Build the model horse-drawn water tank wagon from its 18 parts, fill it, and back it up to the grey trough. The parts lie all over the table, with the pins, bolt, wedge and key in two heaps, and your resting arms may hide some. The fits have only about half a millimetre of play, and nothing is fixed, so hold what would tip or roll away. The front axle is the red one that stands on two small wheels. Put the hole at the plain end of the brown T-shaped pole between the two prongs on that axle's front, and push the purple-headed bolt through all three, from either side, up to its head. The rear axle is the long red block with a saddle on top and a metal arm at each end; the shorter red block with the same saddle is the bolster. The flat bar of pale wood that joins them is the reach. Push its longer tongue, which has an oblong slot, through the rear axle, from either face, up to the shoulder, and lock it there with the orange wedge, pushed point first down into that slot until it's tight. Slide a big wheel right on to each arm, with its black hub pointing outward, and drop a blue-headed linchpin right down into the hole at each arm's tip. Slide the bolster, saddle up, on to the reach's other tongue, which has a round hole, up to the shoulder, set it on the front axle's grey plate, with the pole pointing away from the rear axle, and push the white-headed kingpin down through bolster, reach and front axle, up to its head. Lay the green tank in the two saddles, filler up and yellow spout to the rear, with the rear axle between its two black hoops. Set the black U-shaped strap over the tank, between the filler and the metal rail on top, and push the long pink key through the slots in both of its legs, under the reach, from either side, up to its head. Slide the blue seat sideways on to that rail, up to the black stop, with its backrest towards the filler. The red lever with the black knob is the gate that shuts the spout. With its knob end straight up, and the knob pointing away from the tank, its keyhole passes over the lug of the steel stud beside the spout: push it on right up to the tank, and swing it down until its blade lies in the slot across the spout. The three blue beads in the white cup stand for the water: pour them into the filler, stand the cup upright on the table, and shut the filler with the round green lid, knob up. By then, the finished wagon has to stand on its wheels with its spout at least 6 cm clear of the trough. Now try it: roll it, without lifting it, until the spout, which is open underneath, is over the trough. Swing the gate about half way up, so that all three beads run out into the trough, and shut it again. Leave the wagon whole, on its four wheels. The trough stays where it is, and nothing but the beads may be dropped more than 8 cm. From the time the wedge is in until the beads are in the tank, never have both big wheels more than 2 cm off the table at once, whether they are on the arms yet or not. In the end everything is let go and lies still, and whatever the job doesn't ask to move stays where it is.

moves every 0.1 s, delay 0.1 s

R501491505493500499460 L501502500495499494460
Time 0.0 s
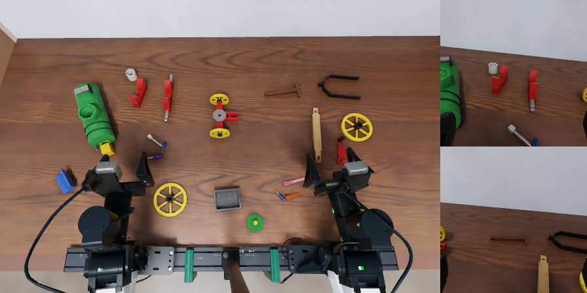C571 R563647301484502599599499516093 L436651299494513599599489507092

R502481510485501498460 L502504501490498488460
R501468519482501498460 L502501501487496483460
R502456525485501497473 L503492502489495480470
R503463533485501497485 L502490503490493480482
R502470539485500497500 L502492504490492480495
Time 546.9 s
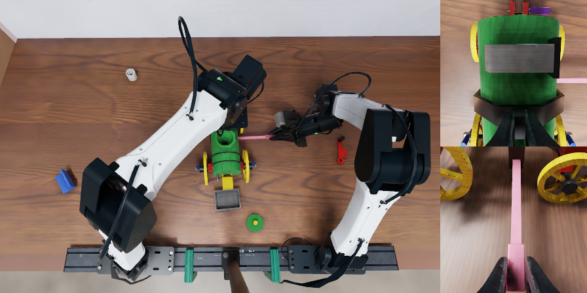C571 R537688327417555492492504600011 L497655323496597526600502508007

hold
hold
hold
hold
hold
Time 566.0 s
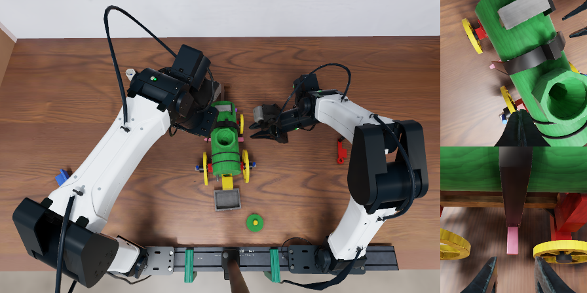C571 R520678327417555492492503600024 L484647317527595517588483456000

L492516491505527489500
L493517491506526489500
L494518492507526488500
L495519492509525488500
L495519492510524488500
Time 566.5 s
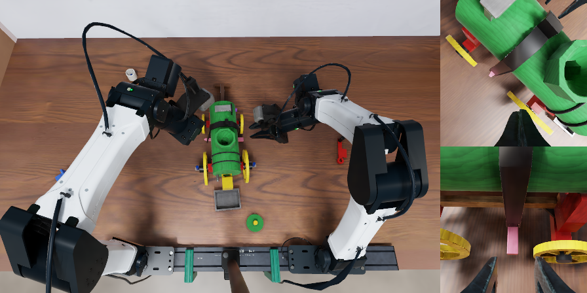C571 R520678327417555492492503600024 L480653318544588517569479431000

L496519492512524488500
L496519494513523487500
L497519494513522488500
L497520494514522488500
L498521494515521488500
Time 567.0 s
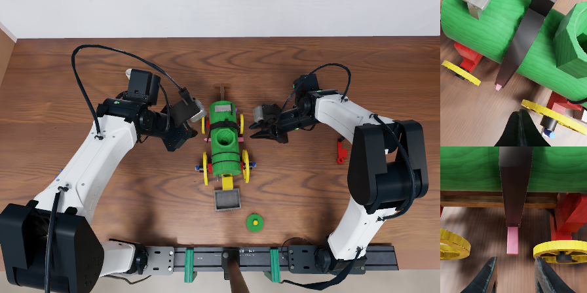C571 R520678327417555492492503600024 L478659319559578520546487412000

L498524494515520488500
L499527494515519488500
L499530495514518489500
L499533495514517489500
L499532495514516489500
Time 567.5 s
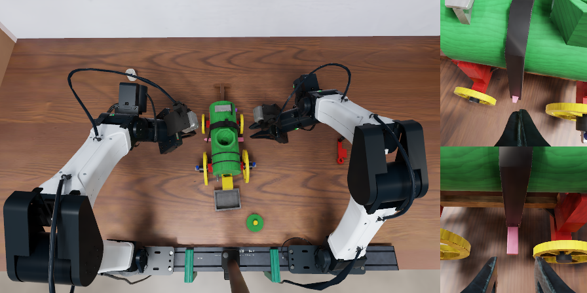C571 R520678327417555492492503600024 L477666323572565525525509404000

L500525492508512492500
L502523491506510493500
L502520494506508493500
L501523494504506493500
L500523492501505494500
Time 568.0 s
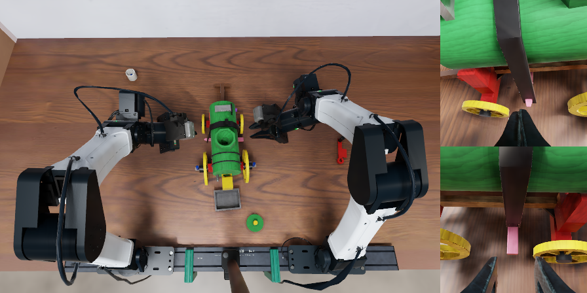C571 R520678327417555492492503600024 L477671325579556526513525404000

L500520491500504495500
L500519492499504495500
L500520492499503495500
L500520493499503495500
L499518491497502496500
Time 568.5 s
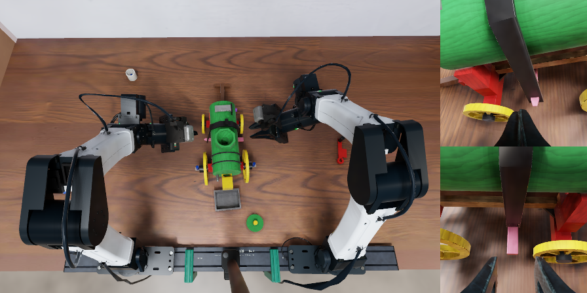C571 R520678327417555492492503600024 L478674327581552526510532406000

L499516490496501496500
L499514490495501497500
L499513489494500497500
L499513489494500497500
L499513489494500497500
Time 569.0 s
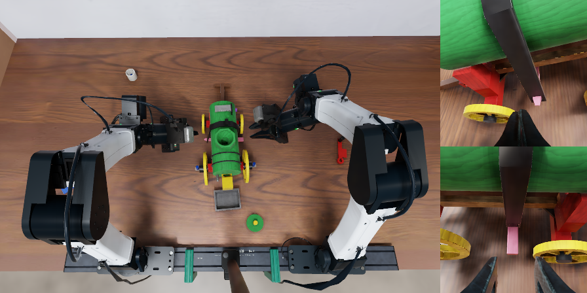C571 R520678327417555492492503600024 L478675327582551526509534406000

L499513489494500497500
L499510491495500497500
L499505495497500498500
L500502498
hold
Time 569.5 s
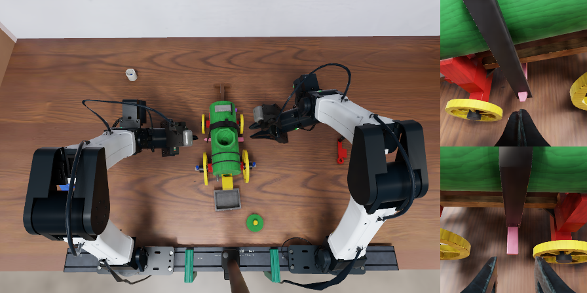C571 R520678327417555492492503600024 L477678325583550523509529405000

hold
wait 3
L506503501
L511505501
L515508501
L516509500497500501500
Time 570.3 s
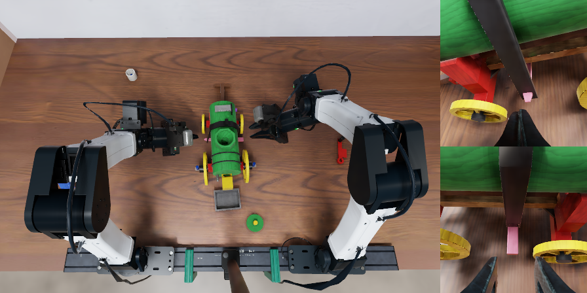C571 R520678327417555492492503600024 L479679326584549525510532406000

L512508499496500501500
L510507499497499502500
L510506500498499502500
L509505499498499502500
L508505499497499502500
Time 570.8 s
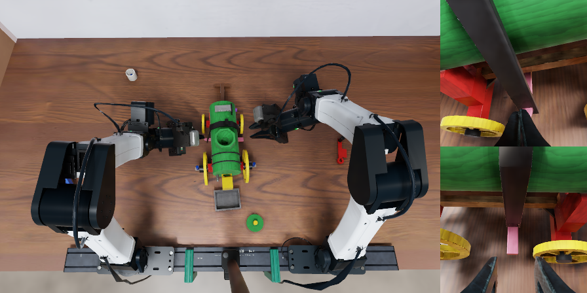C571 R520678327417555492492503600024 L482681326584549525510531406000

L508504499497499502500
L508504500
L508503500
L508503500
L508502500
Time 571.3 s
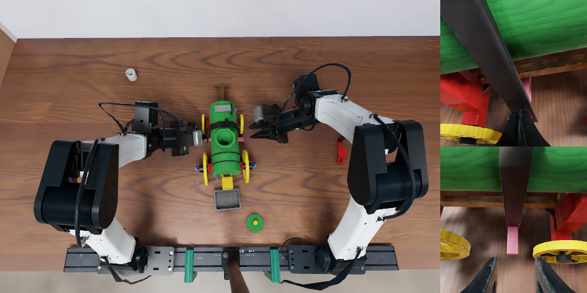C571 R520678327417555492492503600024 L484681326584549524510530405000

L507503499
L506503499
L505503499
L504503499
L504502499
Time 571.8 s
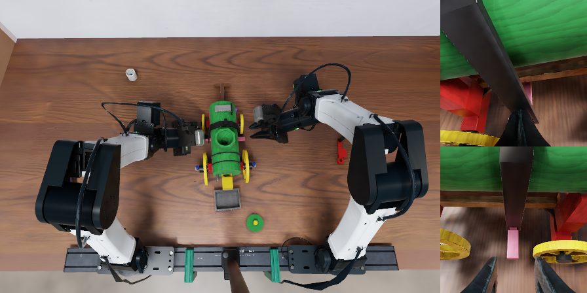C571 R520678327417555492492503600024 L485681327584549524510530405000

L504502499
L503502499
hold
hold
hold
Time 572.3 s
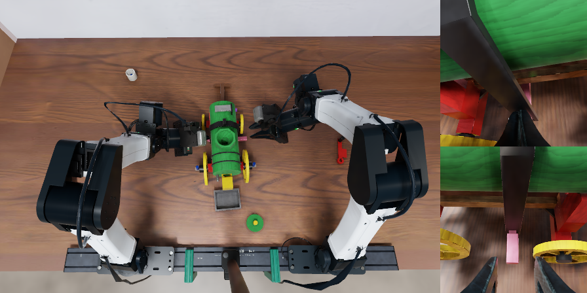C571 R520678327417555492492503600024 L486682326583551524510529405000

hold
R506507500501501502477
R510512500501502504477
R513517498500502504494
R512519495499502505500
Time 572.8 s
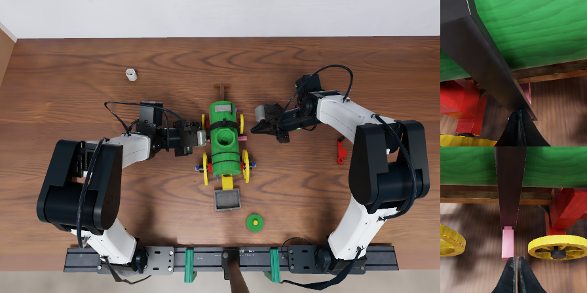C571 R522679328416555494493500600000 L486682326583551524510529405000

R507515494499501504500
R505512493499501504500
R505511493499500504500
R506512493498501504500
R507513493498501504500
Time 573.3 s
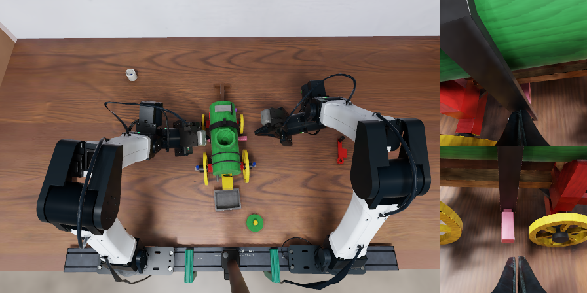C571 R525683328414552497496499600000 L486682326583551524510529405000

R506512493498501504500
R505511493499501504500
R503509493499500503500
R502507493498500502500
R501506494498500502500
